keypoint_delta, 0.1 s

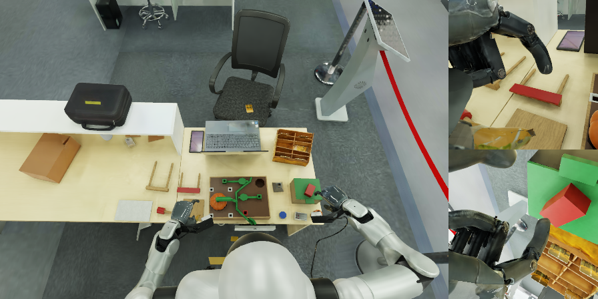R 461 1124 302, -5 98 18, -57 -17 80, 55, tips 25 100 130, 18 160 138, 2 107 74, -20 110 78, -39 109 74. L -135 1112 258, 34 92 19, 11 16 -98, 56, tips 55 -101 121, 63 -164 129, 28 -105 68, 7 -114 72, -12 -119 68. Camera 1291, -1 89 46, 100 1 0

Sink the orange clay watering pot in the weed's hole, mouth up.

R510509484494500488500500503t500500500i500500500m500500500 L500500500501501495500500504i500500500
